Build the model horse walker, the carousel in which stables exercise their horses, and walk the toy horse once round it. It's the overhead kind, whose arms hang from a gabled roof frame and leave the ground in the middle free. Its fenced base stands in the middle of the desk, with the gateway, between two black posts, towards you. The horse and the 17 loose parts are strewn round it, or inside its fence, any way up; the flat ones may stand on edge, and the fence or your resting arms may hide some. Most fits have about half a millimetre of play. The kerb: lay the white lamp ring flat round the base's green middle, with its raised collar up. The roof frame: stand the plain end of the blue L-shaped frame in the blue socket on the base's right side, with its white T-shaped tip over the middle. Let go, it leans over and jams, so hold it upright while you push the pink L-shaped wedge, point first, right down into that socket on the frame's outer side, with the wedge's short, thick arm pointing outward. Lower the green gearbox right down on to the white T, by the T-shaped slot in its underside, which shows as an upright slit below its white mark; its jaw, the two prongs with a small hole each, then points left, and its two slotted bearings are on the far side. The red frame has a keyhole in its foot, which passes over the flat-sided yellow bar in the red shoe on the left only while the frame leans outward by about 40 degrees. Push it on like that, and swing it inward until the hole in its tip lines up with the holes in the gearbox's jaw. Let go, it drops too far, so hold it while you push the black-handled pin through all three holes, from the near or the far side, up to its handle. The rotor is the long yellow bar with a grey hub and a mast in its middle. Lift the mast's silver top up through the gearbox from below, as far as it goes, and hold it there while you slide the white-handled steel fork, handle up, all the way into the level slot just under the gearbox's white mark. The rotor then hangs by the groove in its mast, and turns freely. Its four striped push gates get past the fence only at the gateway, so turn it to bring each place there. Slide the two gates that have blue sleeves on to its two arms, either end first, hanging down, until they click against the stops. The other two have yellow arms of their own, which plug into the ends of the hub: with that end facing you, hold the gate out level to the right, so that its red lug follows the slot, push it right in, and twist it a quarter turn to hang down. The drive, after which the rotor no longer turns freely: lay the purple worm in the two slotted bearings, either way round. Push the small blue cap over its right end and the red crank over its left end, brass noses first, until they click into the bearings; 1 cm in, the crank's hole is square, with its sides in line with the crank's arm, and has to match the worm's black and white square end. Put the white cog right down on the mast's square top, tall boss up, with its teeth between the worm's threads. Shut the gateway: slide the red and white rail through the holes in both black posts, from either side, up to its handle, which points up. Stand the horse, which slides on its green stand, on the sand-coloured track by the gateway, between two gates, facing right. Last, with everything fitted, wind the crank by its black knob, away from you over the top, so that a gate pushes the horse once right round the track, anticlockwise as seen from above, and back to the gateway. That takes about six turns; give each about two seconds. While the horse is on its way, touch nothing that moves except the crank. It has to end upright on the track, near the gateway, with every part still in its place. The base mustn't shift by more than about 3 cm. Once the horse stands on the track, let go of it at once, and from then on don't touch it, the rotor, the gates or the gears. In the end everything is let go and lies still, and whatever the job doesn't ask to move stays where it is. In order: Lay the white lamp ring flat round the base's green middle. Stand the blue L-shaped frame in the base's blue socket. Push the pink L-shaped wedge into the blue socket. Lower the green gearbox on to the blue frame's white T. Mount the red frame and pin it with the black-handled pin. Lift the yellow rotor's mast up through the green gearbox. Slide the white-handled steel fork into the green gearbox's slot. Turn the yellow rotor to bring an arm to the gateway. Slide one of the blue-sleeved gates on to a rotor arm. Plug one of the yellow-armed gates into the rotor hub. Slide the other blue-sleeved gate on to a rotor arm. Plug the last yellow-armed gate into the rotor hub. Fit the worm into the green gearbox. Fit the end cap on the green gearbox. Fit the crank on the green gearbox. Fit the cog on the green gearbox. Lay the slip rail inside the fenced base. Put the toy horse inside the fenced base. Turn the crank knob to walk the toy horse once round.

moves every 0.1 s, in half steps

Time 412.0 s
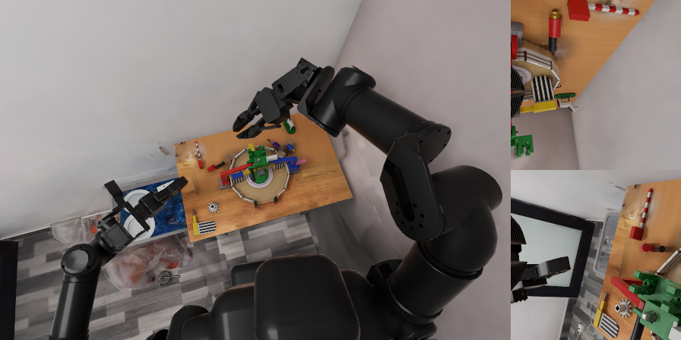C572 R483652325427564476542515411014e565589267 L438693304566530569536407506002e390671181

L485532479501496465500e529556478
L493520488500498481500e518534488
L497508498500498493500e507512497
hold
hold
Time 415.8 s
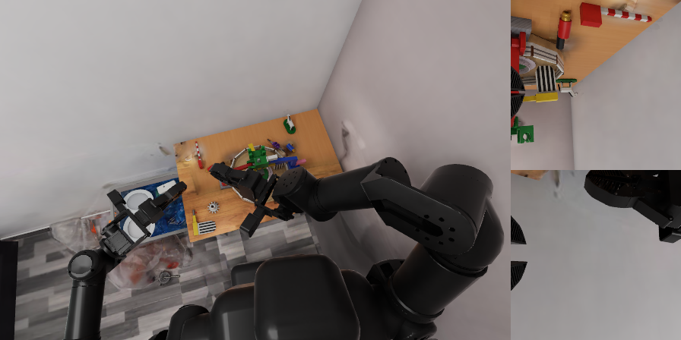C572 R464670305413519545492403525014e565589267 L436697302568521570524403506002e393678179

R515534474475510498500e503500499
R512528477479508499500e501500498
R510522480482506498500e501498498
R507516485488504497500e501500498
R505506492494504498500e503500499
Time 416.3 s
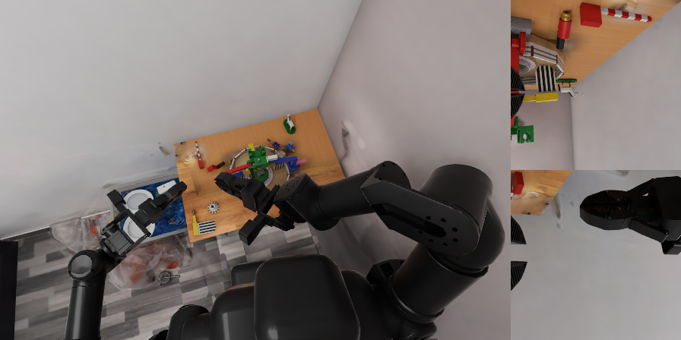C572 R466676301416528547492409540014e565589267 L436697302568521570524403506002e393678179

R502502497e500500500
hold
hold
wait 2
R498508503498500499500e500504504
R490532508488504492500e495514518
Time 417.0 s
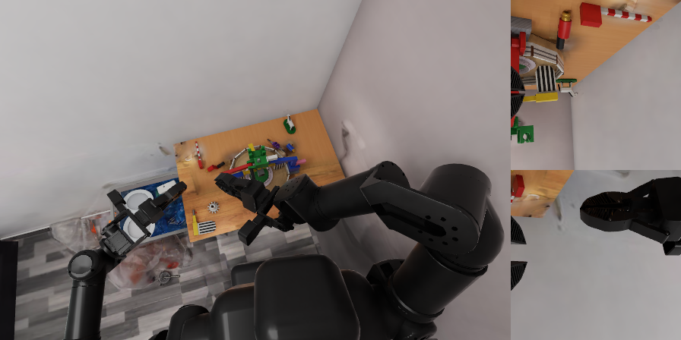C572 R466678301418531548491410543014e565590268 L436697302568521570524403506002e393678179

R482566510475508484500e488530533
R471590500461512479500e482544546
R468608484449514476500e478556552
R465612458438512474500e477566554
R467608433430510476500e478572552
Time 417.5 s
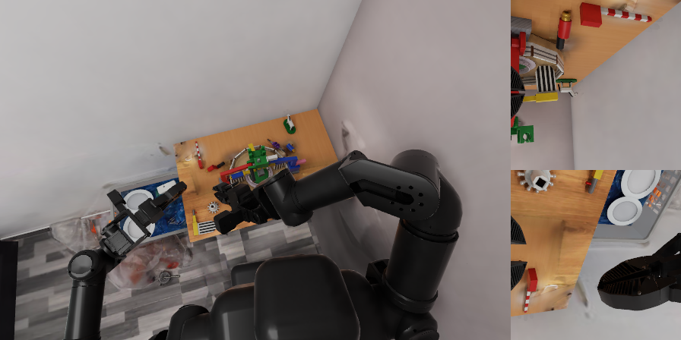C572 R460705296434567533481442579014e560602279 L436697302568521570524403506002e393678179

R466588409425508480500e479574548
R468566394425506483500e481572540
R468538394434504488500e484564532
R474518412448502492500e488550523
R483504446469500497500e491532513
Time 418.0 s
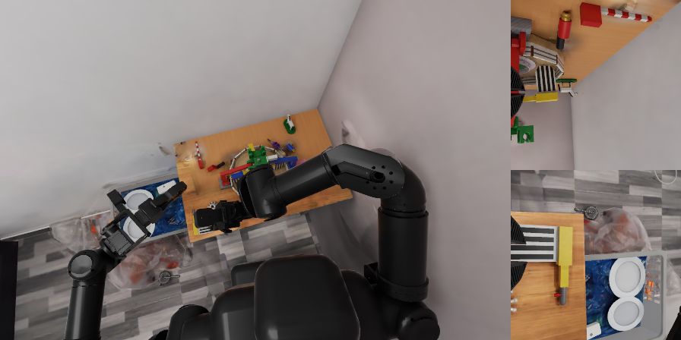C572 R454718272445583491480497598014e556617287 L436697302568521570524403506002e393678179

R491500480488500500500e497512505
R498500496
hold
hold
hold
R500500500500500500540
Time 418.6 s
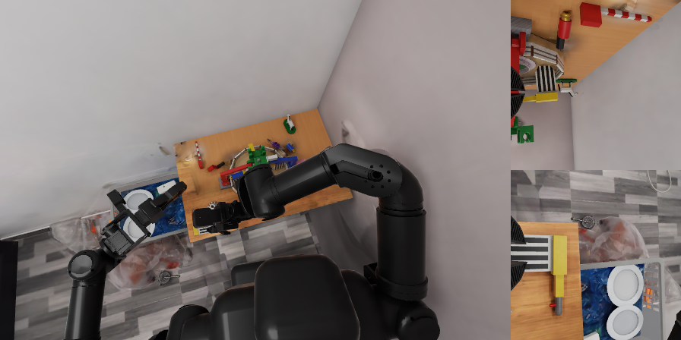C572 R453718271445583489480500598019e556618288 L436697302568521570524403506002e393678179

R500500500500500500540
R500500500500500500536
R500500500500500500518
R500500500500500500507
hold
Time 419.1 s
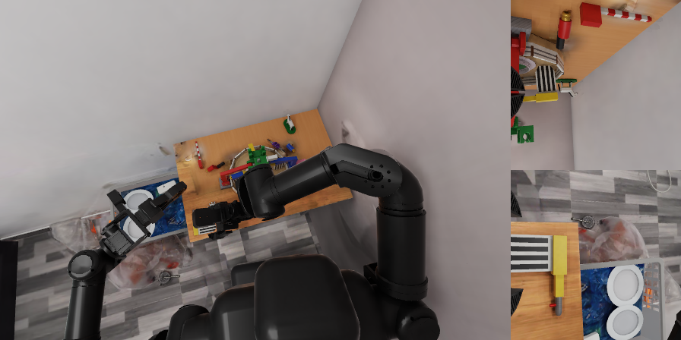C572 R453718271445583489480500598059e556619288 L436697302568521570524403506002e393678179

hold
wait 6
R497506498e497512505
R483522494e490546515
R469540489500498500500e484584525
R460548488e482604524
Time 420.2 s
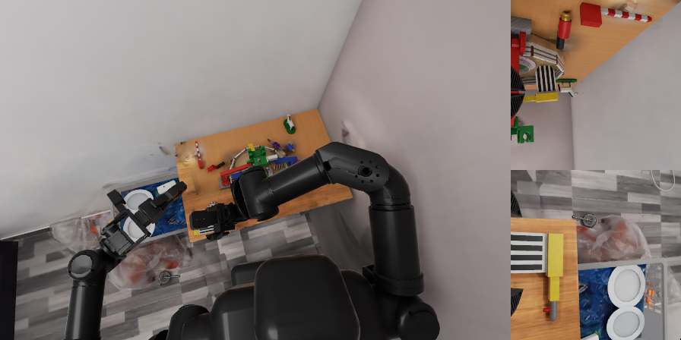C572 R450724270445583489479499598059e554628291 L436697302568521570524403506002e393678179

R462544492e485600516
R474530495497504501500e490570508
R488512497e496530502
R496500500
hold
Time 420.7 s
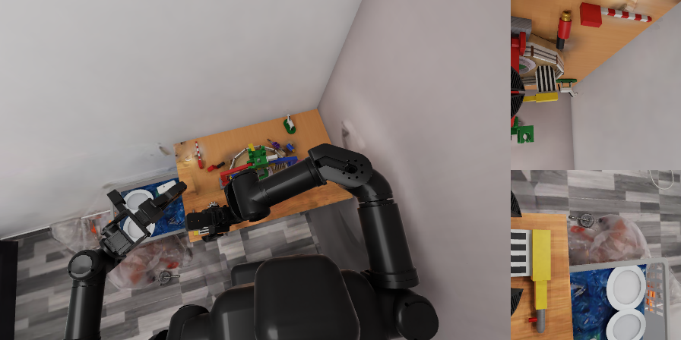C572 R445729269445583489480500598059e552642293 L436697302568521570524403506002e393678179

hold
hold
R499498502500500500460
R500500500500500500460
R500500500500500500460
R500500500500500500460
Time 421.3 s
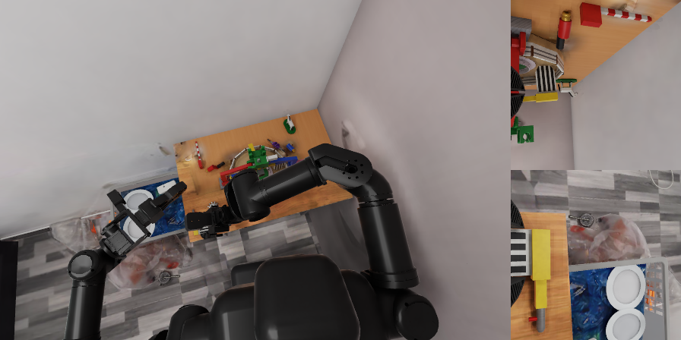C572 R445729269445583489481500598041e552641293 L436697302568521570524403506002e393678179

R500500500500500500460
R500500500500500500460
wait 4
R500482500e504490500
R500448500e508468498
R497436501e509460497
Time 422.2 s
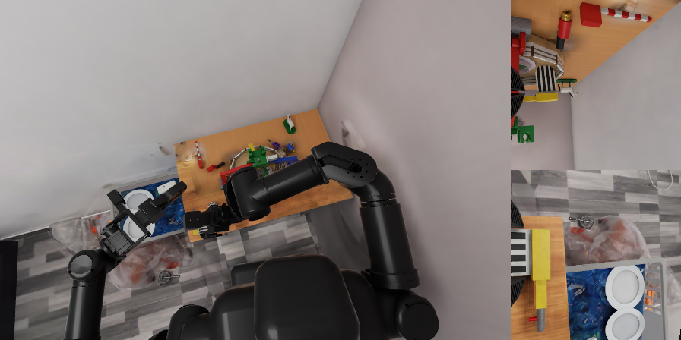C572 R445723269445583489481501598041e553639293 L436697302568521570524403506002e393678179

R497462501e506476499
R501492498
hold
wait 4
R503498502e501494498
R512498508499496497490e502478497
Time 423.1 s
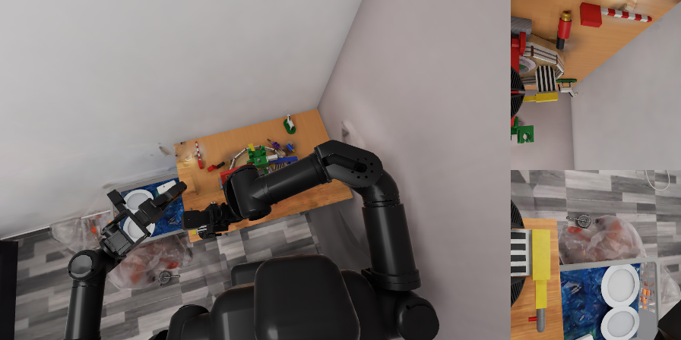C572 R446720269445583488480501598041e553634292 L436697302568521570524403506002e393678179

R525498516500492493490e503458492
R537494531500492488490e504438486
R548486543500492486490e509422479
R558476554500492486490e512410470
R568464565500492486490e514402459
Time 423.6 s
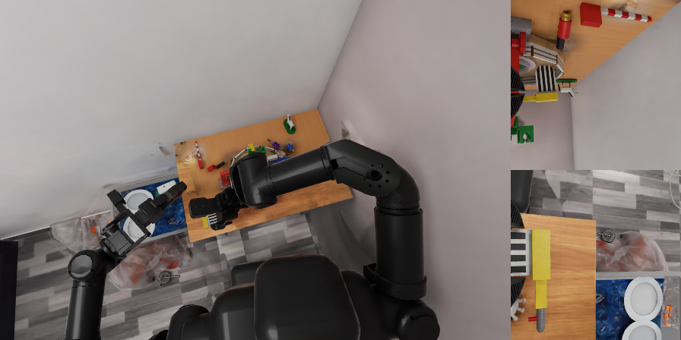C572 R456717275455587481472506596041e555620288 L436697302568521570524403506002e393678179

R578450572501494484490e518398450
R581434574503498485490e519400441
R580418571501500487490e522406433
R579408563500500488490e521416430
R571404556500502493490e519426429
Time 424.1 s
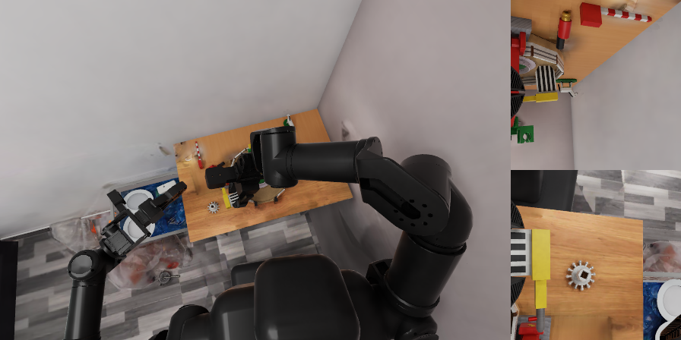C572 R478697291468592477469513594041e560594272 L436697302568521570524403506002e393678179

R564408544500502496490e519438434
R557420534500502496490e516452442
R541436522e512466455
R525460514e508480472
R508484505e503492488
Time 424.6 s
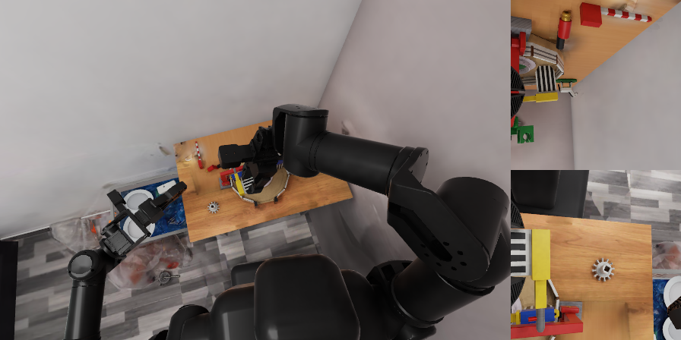C572 R489682297470593477471514595041e564584260 L436697302568521570524403506002e393678179

hold
hold
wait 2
L525494495500504493500e502504501
L587482480501514477500e503510502
L649462461499524457500e506516502
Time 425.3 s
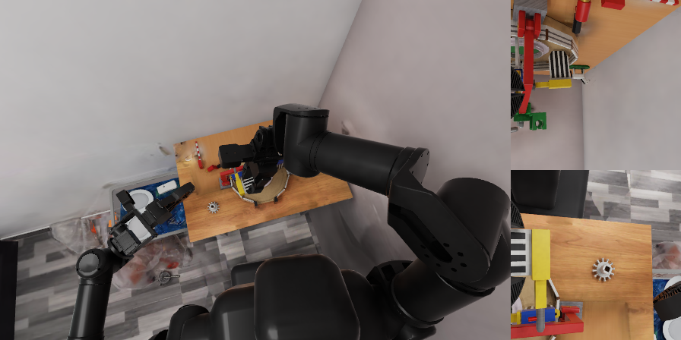C572 R489681297470593477471514595041e564584260 L448693299574512566512401505002e394679179

L672448444496528447500e508518503
L649444442494524451500e509518501
L596458458494516465500e507512500
L541480481498506484500e503504499
L509494497
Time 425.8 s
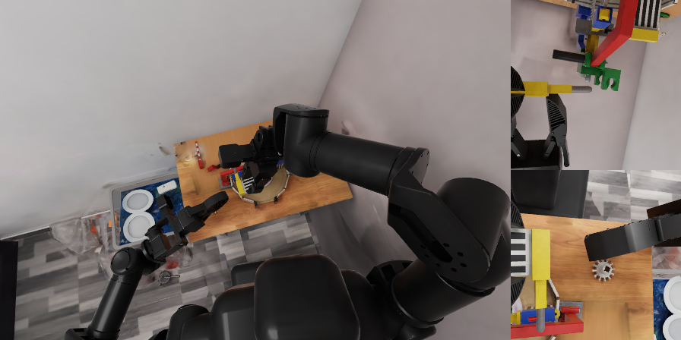C572 R489681297470593477471514595041e564584260 L473684290583490555483402508002e395682179

hold
hold
hold
L500500500500500500531
L500500500500500500531
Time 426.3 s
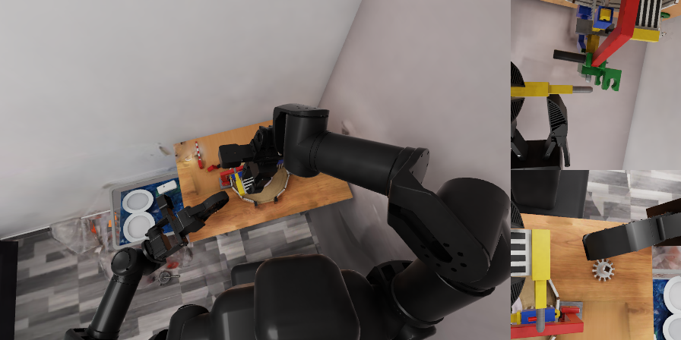C572 R489681297470593477471514595041e564584260 L473684290583490555483402508016e395682179

L500500500500500500523
L500500500500500500509
hold
hold
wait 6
L507498504e497500508
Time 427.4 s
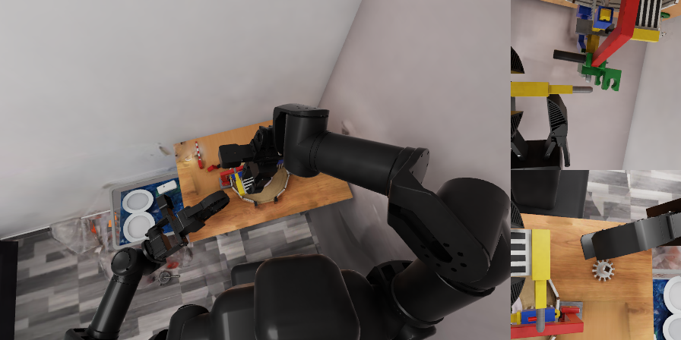C572 R489681297470593477471514595041e564584260 L473684290583490555483402508032e395682180

L524498518e494506525
L545496529e492510542
L556496531498502499500e491510551
L553496525e491506547
L536498514e494504532
